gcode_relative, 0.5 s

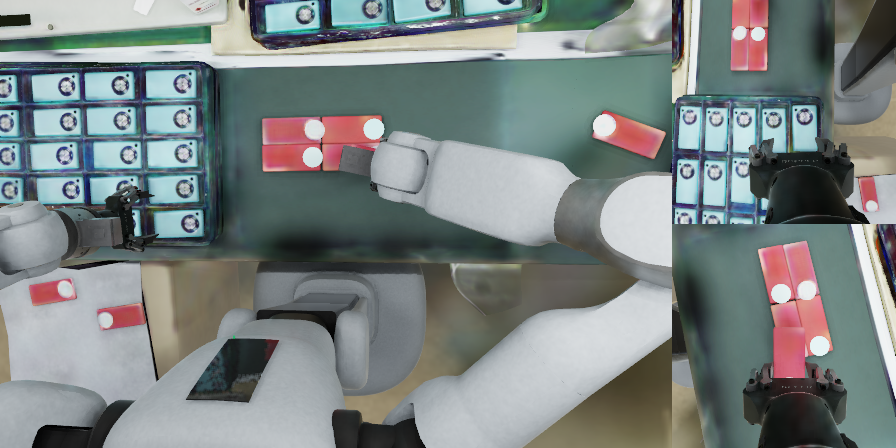R 348 -156 205, 7 15 -99, 98 -22 4, 55. L 252 271 300, 6 -13 -99, -100 -4 -5, 72. Camera 310 -189 1215, -8 12 -99, -1 -99 -12

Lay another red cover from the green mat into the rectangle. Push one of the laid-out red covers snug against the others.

T1 G91 G1 X-47.6 Y41.4 Z-11.8 A-4.3 B-5.2 C7.8 S13.6
T2 G91 G1 X-39.3 Y61.1 Z1.8 A0.0 B1.0 C0.8 S72.1
